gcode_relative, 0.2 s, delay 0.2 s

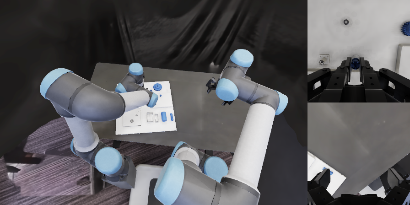R 334 -250 306, 0 2 -100, -68 -73 -1, 85. L 459 175 44, 0 0 -100, 17 -99 0, 12. Camera -151 37 1080, 48 3 -87, 8 -100 1

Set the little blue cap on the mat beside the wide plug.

T2 G91 G1 X0.0 Y-0.3 Z0.6 A0.0 B0.0 C0.0 S0.1
